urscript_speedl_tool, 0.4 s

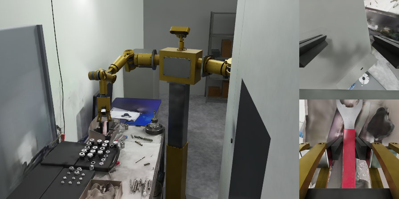R -305 810 1609, 3 96 -29, -100 0 -9, 29. L 614 442 1648, -38 64 -66, -57 40 72, 91. Camera 865, 0 34 94, 100 0 0

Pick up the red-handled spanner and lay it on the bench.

speedl(in_tool([0.006, 0.001, -0.011, 0.00, 0.01, 0.00]), a=5) # right
rq_move(255) # right
speedl(in_tool([0.000, 0.000, 0.000, 0.00, 0.00, 0.00]), a=5) # left
rq_move(0) # left
